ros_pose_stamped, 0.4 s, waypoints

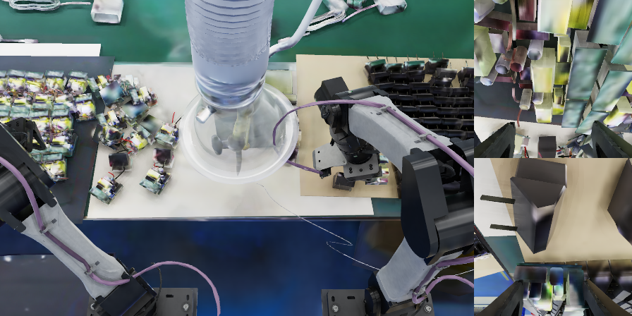R 276 -226 68, 0 -44 -90, 100 0 -1, 43. L 293 464 60, 4 -31 -95, 98 18 -1, 55. Camera -86 44 909, 41 0 -91, 1 -100 0
right_pose: {position: {x: 0.2759, y: -0.2256, z: 0.0684}, orientation: {x: 0.688, y: 0.690, z: -0.162, w: 0.159}}
right_gripper: {position: 0.0433}
left_pose: {position: {x: 0.2929, y: 0.4644, z: 0.0600}, orientation: {x: 0.632, y: 0.759, z: -0.105, w: 0.116}}
left_gripper: {position: 0.0546}

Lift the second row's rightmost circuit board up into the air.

right_pose: {position: {x: 0.2721, y: -0.2269, z: 0.0332}, orientation: {x: 0.685, y: 0.692, z: -0.166, w: 0.156}}
right_gripper: {position: 0.0318}
left_pose: {position: {x: 0.2907, y: 0.4651, z: 0.0496}, orientation: {x: 0.645, y: 0.747, z: -0.113, w: 0.111}}
left_gripper: {position: 0.0536}
